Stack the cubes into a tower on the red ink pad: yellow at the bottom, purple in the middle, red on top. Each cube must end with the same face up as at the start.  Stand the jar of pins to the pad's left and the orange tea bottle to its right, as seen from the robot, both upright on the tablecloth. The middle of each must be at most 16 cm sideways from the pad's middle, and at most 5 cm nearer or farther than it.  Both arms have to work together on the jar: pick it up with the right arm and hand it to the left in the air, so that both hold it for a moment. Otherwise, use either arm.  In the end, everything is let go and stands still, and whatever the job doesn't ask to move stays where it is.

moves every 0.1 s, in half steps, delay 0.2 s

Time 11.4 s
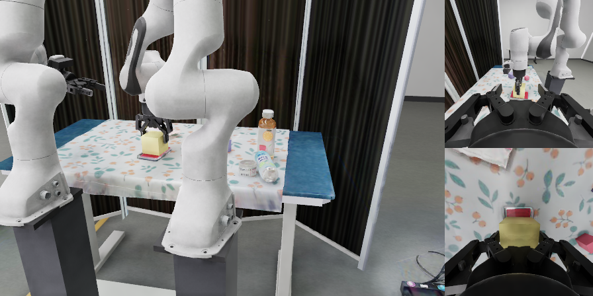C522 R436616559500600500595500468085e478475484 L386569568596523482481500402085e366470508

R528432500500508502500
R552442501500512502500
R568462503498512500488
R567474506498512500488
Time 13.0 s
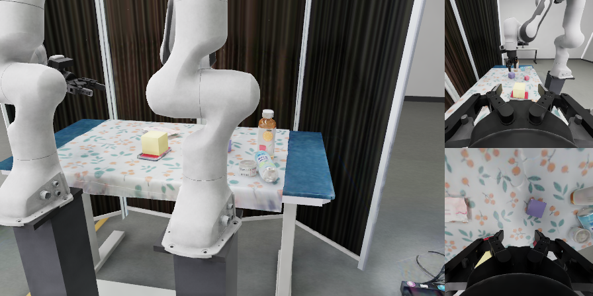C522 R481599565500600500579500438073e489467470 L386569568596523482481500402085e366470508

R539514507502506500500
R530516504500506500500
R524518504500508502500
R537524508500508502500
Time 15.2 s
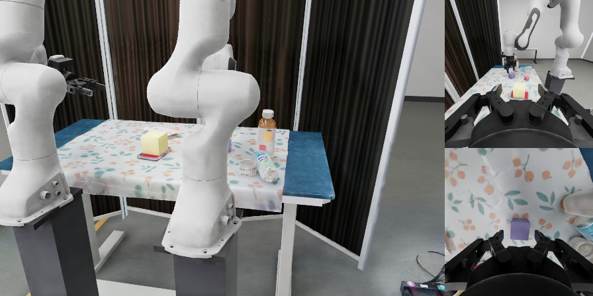C522 R500612567500600500565500424073e494472481 L386569568596523482481500402085e366470508

R500534500500504500500
R502524502
R500514502500504500500
R500514502
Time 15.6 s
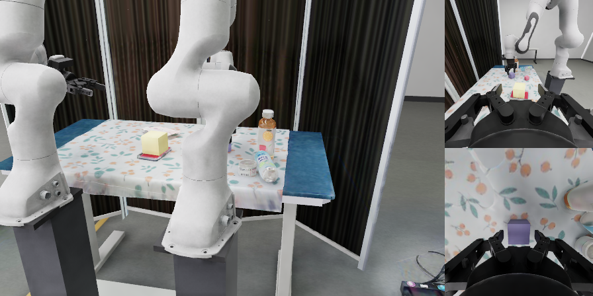C522 R500618566500600500561500421073e495474484 L386569568596523482481500402085e366470508

R498516502
R500518504
R500516504
R500512504
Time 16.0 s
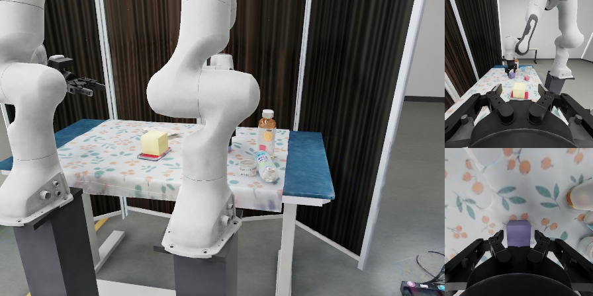C522 R500621566500600500560500420073e495475486 L386569568596523482481500402085e366470508

R500506502500500500460
R500502502500500500460
R500500502500500500460
R500502500500500500460
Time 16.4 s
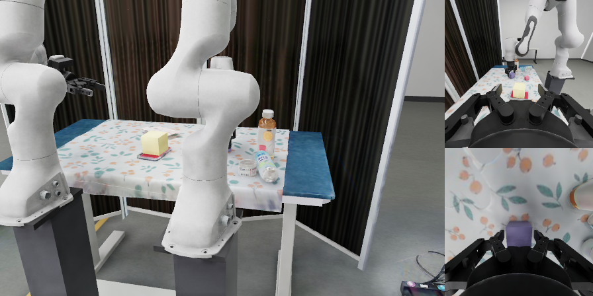C522 R500623567500600500560500420066e495476488 L386569568596523482481500402085e366470508

R500502500500500500460
R500502500500500500460
R500502500500500500460
R500492500500500500460
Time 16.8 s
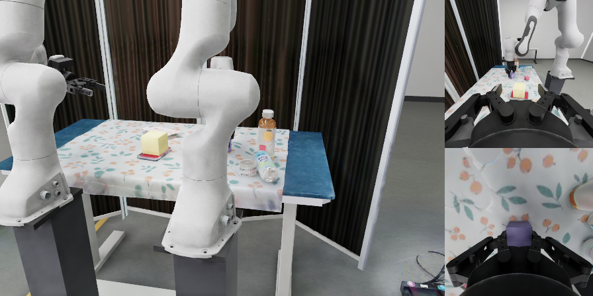C522 R500623567500600500560500420047e495476488 L386569568596523482481500402085e366470508

R500484500
R488456499500508500490
R474434494500518500490
R449428491500524500490
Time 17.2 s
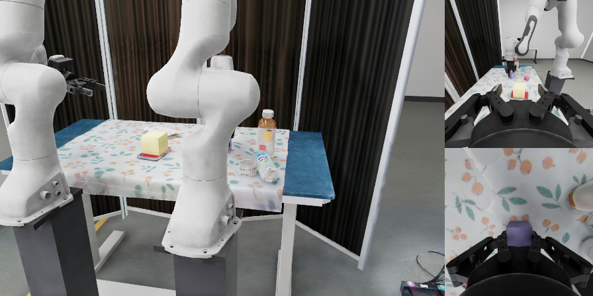C522 R500621567500600500559500419047e495475486 L386569568596523482481500402085e366470508

R437438488498526502490
R435456488498526502490
R437462490500526500490
R437468488500526500490
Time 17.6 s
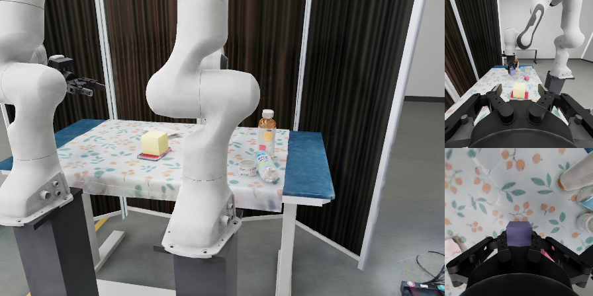C522 R490608566500600500545500410047e491470477 L386569568596523482481500402085e366470508

R433470486500526500490
R435474488500528500490
R433474488500528500490
R431478489498526500490
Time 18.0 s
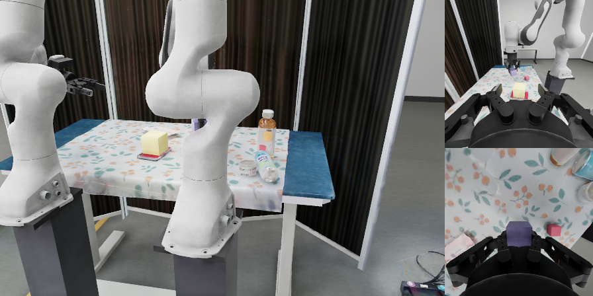C522 R477602564500600501526501403047e488468472 L386569568596523482481500402085e366470508

R433480490498526500490
R433482490498526500490
R431484489500526500490
R429488489500528500490
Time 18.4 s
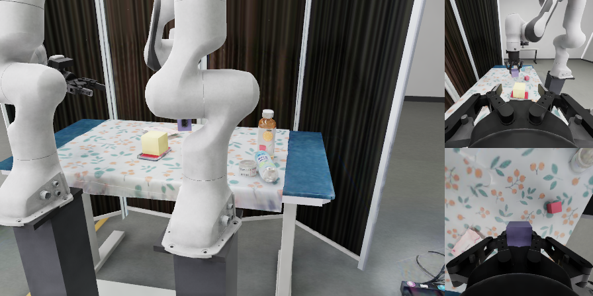C522 R463598562500600500507500400047e485467469 L386569568596523482481500402085e366470508

R429490491500528500490
R462494495500514500490
R468498496500512498490
R468502496498518500490
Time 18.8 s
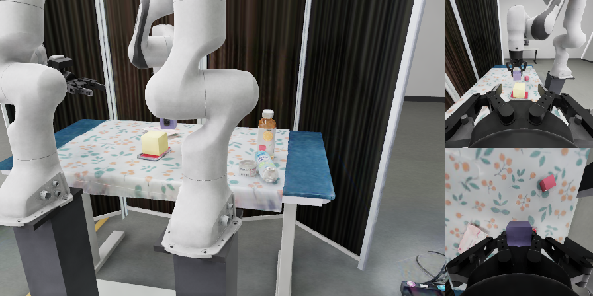C522 R449596560500600501488500401047e482467468 L386569568596523482481500402085e366470508

R452502495498516500490
R470500496500508500490
R484502499500508500490
R486506499500510500490
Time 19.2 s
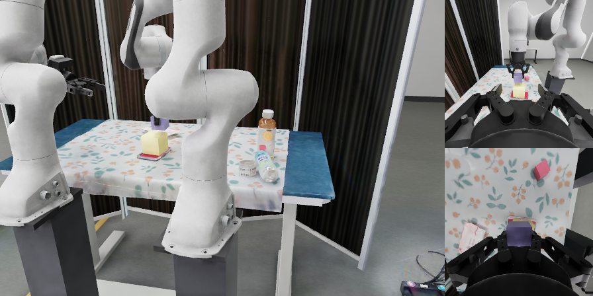C522 R441596559500600500478500402047e480467469 L386569568596523482481500402085e366470508

R478508497500508500490
R480508499500506500490
R486504501500506500490
R490504501
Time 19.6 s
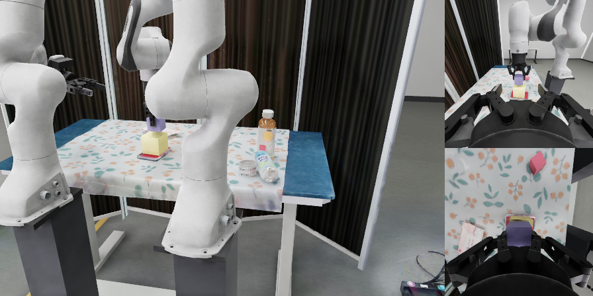C522 R438598558500600500472500404047e479468470 L386569568596523482481500402085e366470508

R490508501500504500490
R492512501500506500490
R494510500
R496504500
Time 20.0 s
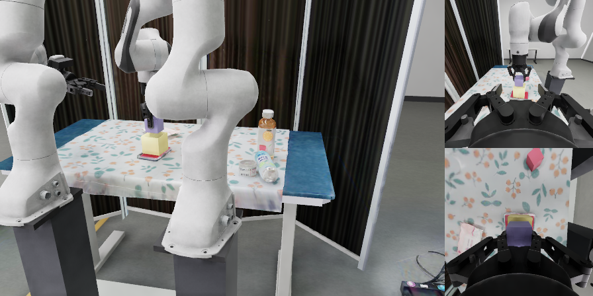C522 R436599558500600500469500405047e479468472 L386569568596523482481500402085e366470508

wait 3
R500504500
R500510500
R500516500
R500512500
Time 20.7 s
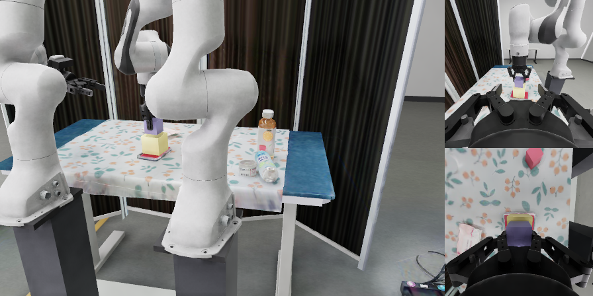C522 R436600558500600500468500405047e478469473 L386569568596523482481500402085e366470508

R500506500
hold
R502502500500500500524
R502502500500500500524
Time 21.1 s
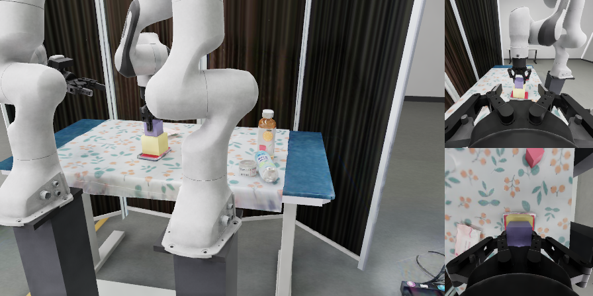C522 R436602558500600500468500405047e478469474 L386569568596523482481500402085e366470508

R500502500500500500524
R500502500500500500518
R500500500500500500509
hold
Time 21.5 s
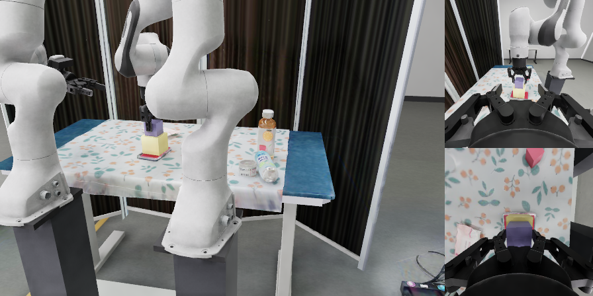C522 R436602558500600500468500405065e478469474 L386569568596523482481500402085e366470508

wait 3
R500492500
R500482500
R508454495500496500500
R513434491500492500500
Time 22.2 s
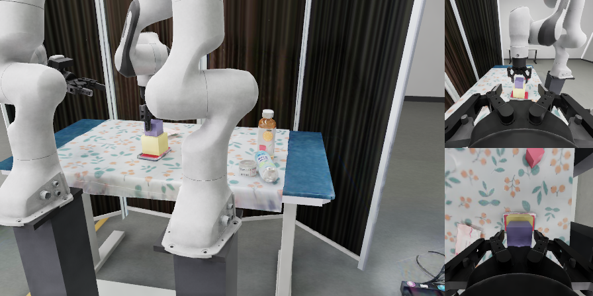C522 R436601558500600500468500405070e478469473 L386569568596523482481500402085e366470508

R535446478498486500500
R552474464498480500500
R563506460498480502487
R562510464500480502487
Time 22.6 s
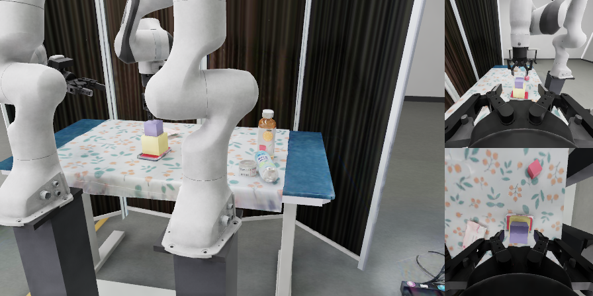C522 R440591556501600500476500403070e481466464 L386569568596523482481500402085e366470508

R558514464500478502490
R558518464500478502500
R560522464500478502500
R560524464500478502500
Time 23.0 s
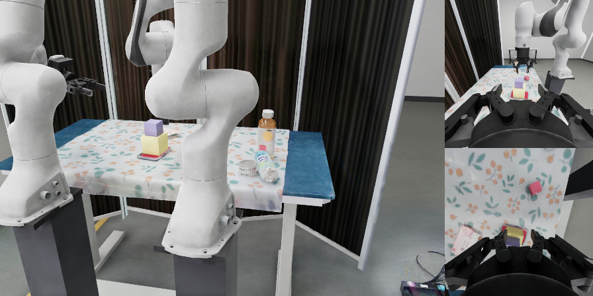C522 R453593548501600500491500400056e484464457 L386569568596523482481500402085e366470508

R556526466502478502500
R554528466502480502500
R554532466500480500500
R554532468500478500500
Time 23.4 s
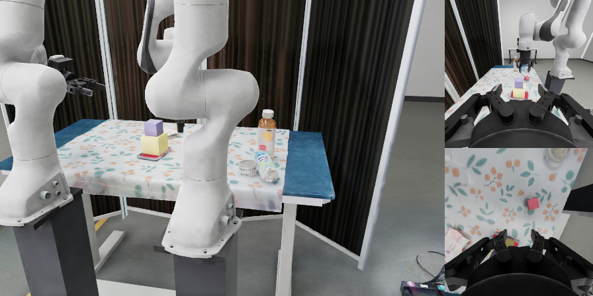C522 R465598542500600500507500400057e486463453 L386569568596523482481500402085e366470508

R552534472500480500500
R544530475502482500500
R533526480500486500500
R523522488500490500500
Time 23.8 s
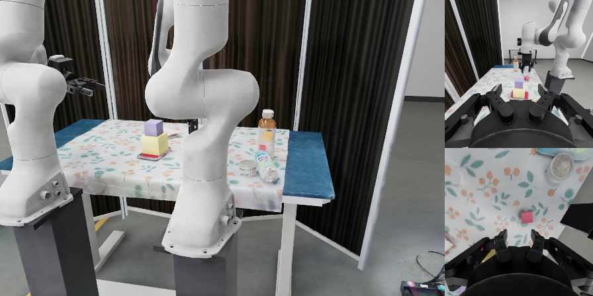C522 R475605535500600500522500402057e488463452 L386569568596523482481500402085e366470508

R520522493500492502500
R516518493502492502500
R513516491500494500500
R510512493500496500500
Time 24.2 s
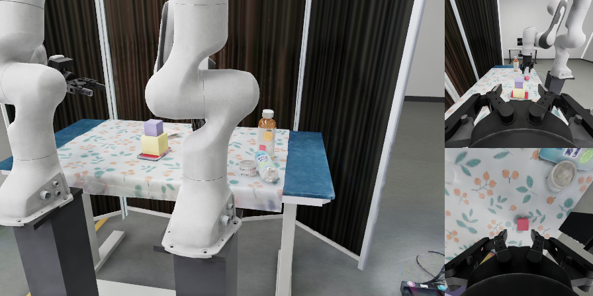C522 R480609533500600500529500404057e489463454 L386569568596523482481500402085e366470508

R510510497500496500500
R508512497500496500500
R506514496500496500500
R506514498500496500500
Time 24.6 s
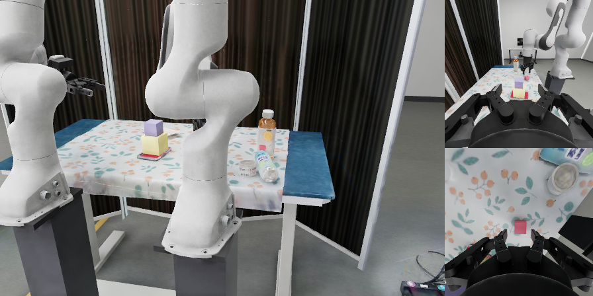C522 R482611531500600500533500405057e489463455 L386569568596523482481500402085e366470508

R506510500
R504504500
hold
hold
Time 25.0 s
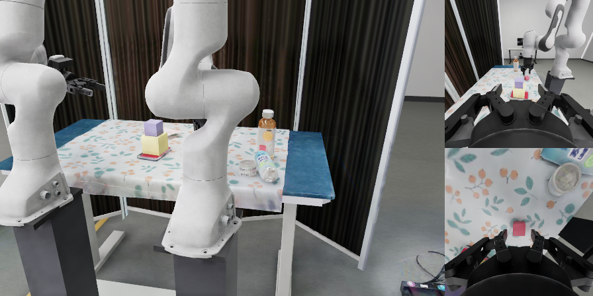C522 R483613531500600500534500406057e489463458 L386569568596523482481500402085e366470508

hold
R500510500
R500522500500502500500
R498534500
R498534500500504500500
R498528502
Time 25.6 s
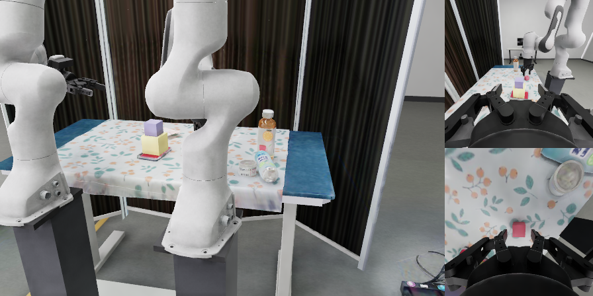C522 R483616531500600500534500406057e488464460 L386569568596523482481500402085e366470508

R498520502
R498516502
R498512502
R500512502
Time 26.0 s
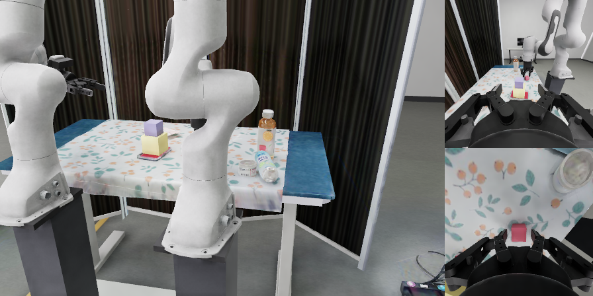C522 R483621531500600500533500405057e488466467 L386569568596523482481500402085e366470508

R500514502
R500516500
R500512502
R500506502500502500460
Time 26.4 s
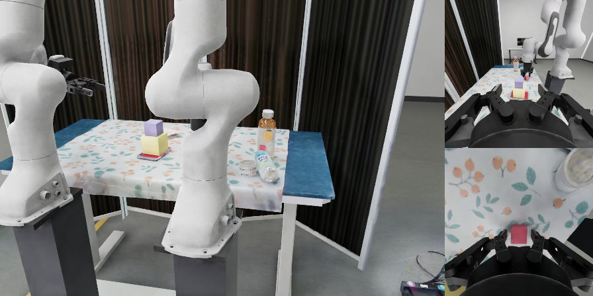C522 R483624531500600500533500405057e488467470 L386569568596523482481500402085e366470508

R500500502500502500460
R500500500500500500460
R500500500500500500460
R500500500500500500463
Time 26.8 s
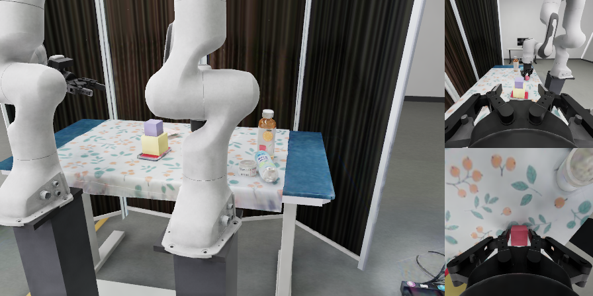C522 R483625531500600500532500405041e487468472 L386569568596523482481500402085e366470508

R500500500500500500469
R500500500500500500469
R500492500500500500469
R500484500
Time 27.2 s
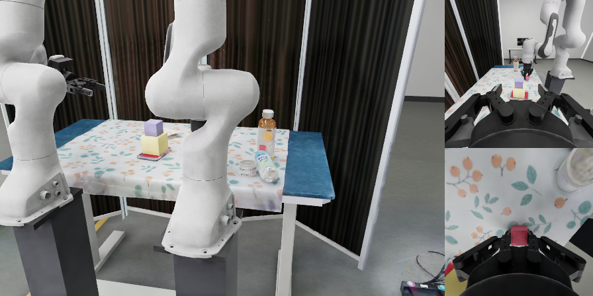C522 R483625531500600500532500405032e487467471 L386569568596523482481500402085e366470508

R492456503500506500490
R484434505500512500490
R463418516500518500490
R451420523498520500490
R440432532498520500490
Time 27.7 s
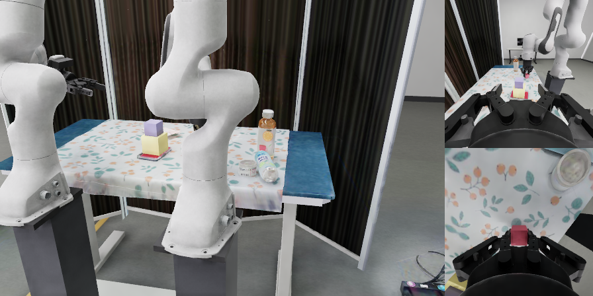C522 R480615533500600501526501404032e488465462 L386569568596523482481500402085e366470508

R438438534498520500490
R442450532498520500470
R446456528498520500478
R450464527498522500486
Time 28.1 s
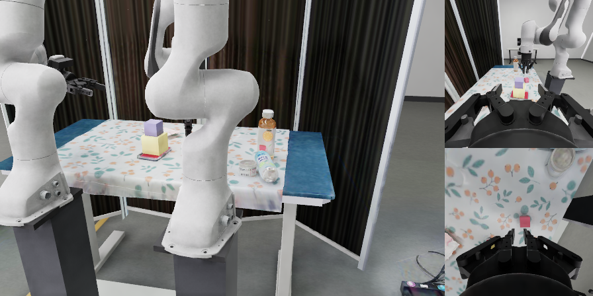C522 R469601539500600501512501401018e487463453 L386569568596523482481500402085e366470508

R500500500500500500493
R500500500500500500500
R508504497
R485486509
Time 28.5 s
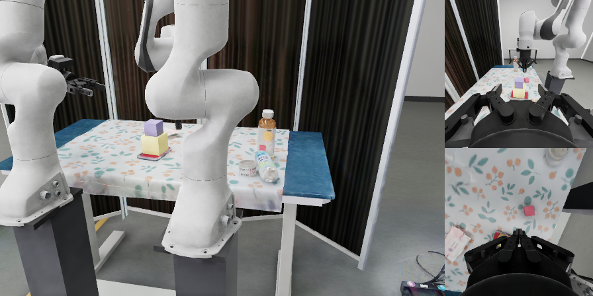C522 R463597543501600500504500400001e486463452 L386569568596523482481500402085e366470508

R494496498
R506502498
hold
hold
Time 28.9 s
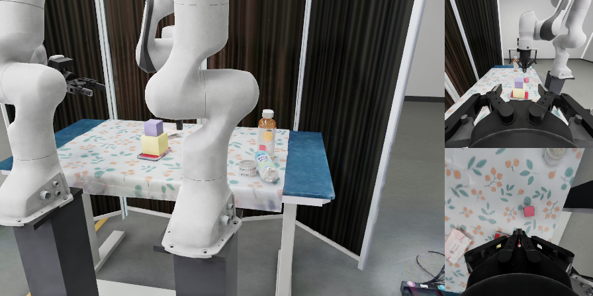C522 R462596543501600501502501400001e486463452 L386569568596523482481500402085e366470508

hold
R506504496500498500540
R509508491500498500540
R525520480500494500540
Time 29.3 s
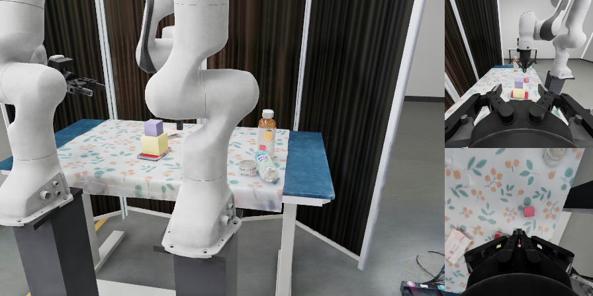C522 R462596543501600500502500400003e486463452 L386569568596523482481500402085e366470508

R534528474500492500540
R538538469500490500537
R532538476500490502529
R523532482500492502521
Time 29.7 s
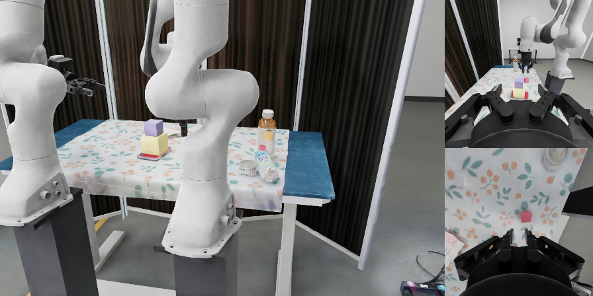C522 R468601539501600500507500400032e487463452 L386569568596523482481500402085e366470508

R517528489500496500512
R510524493500496500500
R506522494
R508520495500496500500
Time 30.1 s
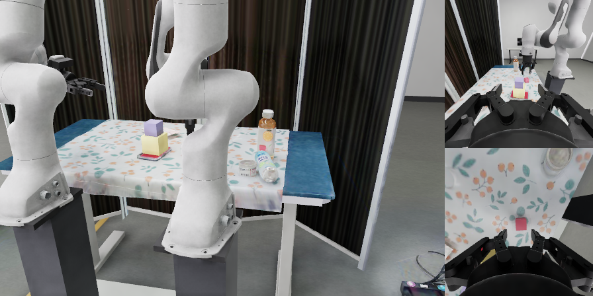C522 R472607535500600500512500401057e487463455 L386569568596523482481500402085e366470508

R506516496
R504512498
R504512500500498500500
R504514500
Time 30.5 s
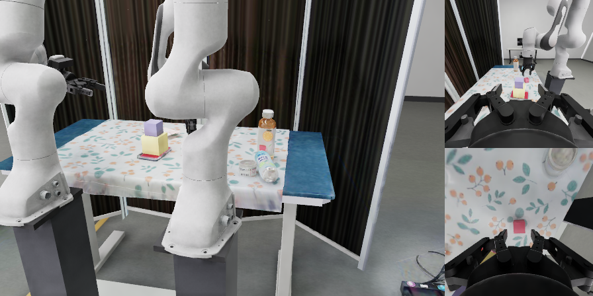C522 R473611534500600500514500401056e487464458 L386569568596523482481500402085e366470508

R504514500
R502510500
hold
hold
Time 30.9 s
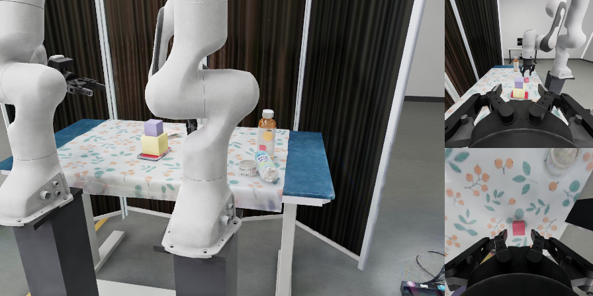C522 R474613534500600500515500401056e487464460 L386569568596523482481500402085e366470508

hold
R500510500500496500500
R500520500
R498532502
R500534502500498500500
